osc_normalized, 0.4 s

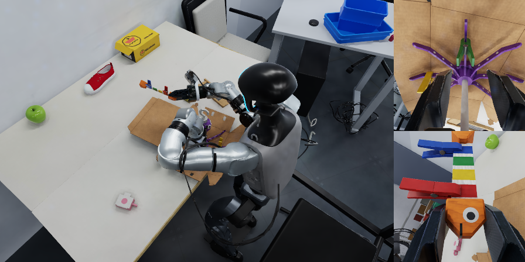R 386 11 193, 67 74 -1, 36 -34 -87, 34. L 202 82 98, 5 -16 -99, 92 40 -1, 38. Camera -145 516 958, 37 -46 -81, -78 -63 0

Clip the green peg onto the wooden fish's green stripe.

[-0.115, -0.121, -0.116, 0.000, -0.002, 0.003, 0.51, -0.025, -0.019, -0.125, 0.000, 0.000, 0.000, 0.04]
